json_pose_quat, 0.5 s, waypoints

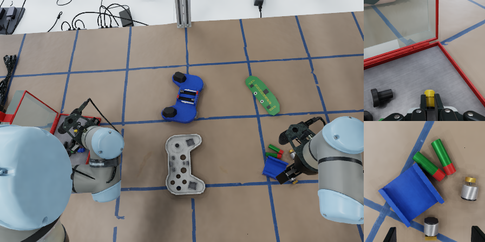R 338 -313 47, 0 0 -100, 46 -89 0, 87. L 515 389 23, 41 61 -68, 83 -55 0, 13. Camera 171 -12 823, 42 4 -91, -3 -100 -6
{"right": {"position": [0.338, -0.313, 0.047], "rotation": [0.002, 0.972, 0.235, 0.000], "gripper": 0.087}, "left": {"position": [0.515, 0.389, 0.023], "rotation": [0.190, -0.808, -0.432, -0.353], "gripper": 0.013}}

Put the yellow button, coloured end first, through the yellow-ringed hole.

{"right": {"position": [0.443, -0.359, 0.167], "rotation": [0.003, 0.999, 0.039, 0.000]}, "left": {"gripper": 0.000}}
